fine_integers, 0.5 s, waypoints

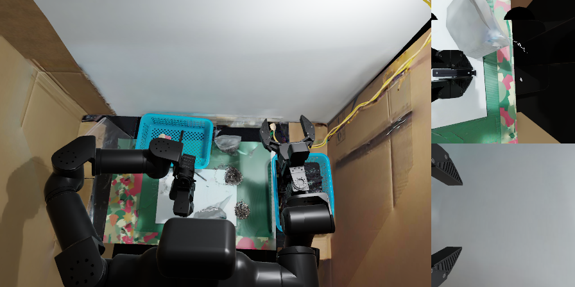R 482 -242 278, 96 13 -24, 13 -99 1, 108. L 193 80 23, -40 4 -91, 8 100 0, 14. Camera 80 -49 1229, 30 2 -95, 3 -100 -1
48219,-24157,27777,-24101,-1701,-18874,10780,19274,8046,2264,-1082,-27211,-296,1398

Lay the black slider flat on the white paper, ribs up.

48219,-24157,27777,-24101,-1701,-18874,10780,19222,7969,1963,-1242,-27213,-311,2436
